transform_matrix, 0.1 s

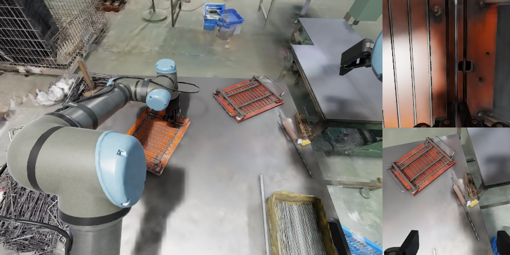R 544 -421 485, 47 -9 -88, -19 -98 0, 88. L 744 73 30, 0 0 -100, 93 -36 0, 11. Camera 159 -50 768, 60 4 -80, 6 -100 0
right matrix: 0.863 -0.186 0.470 0.544 -0.164 -0.983 -0.086 -0.421 0.478 -0.003 -0.879 0.485; gripper: 0.088
left matrix: 0.359 0.933 0.000 0.744 0.933 -0.359 -0.004 0.073 -0.004 0.001 -1.000 0.030; gripper: 0.011

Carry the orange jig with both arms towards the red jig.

right matrix: 0.863 -0.187 0.470 0.543 -0.166 -0.982 -0.088 -0.421 0.478 -0.002 -0.878 0.485
left matrix: 0.359 0.933 0.001 0.745 0.933 -0.359 -0.004 0.074 -0.004 0.002 -1.000 0.035
